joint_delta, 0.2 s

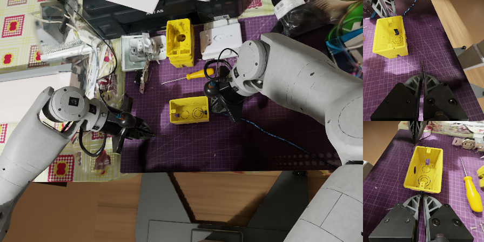R joints -8 -57 -34 -71 46 -7 47, 413 -63 16, -15 55 -82, 97 26 0, 2. L joints 73 -48 -55 -94 7 16 -73, 341 95 16, -7 -57 -82, -99 11 1, 3. Camera 152 -203 860, 25 24 -94, 7 -97 -23

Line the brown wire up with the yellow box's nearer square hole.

R500500500500500500500498 L418461527600497483492497
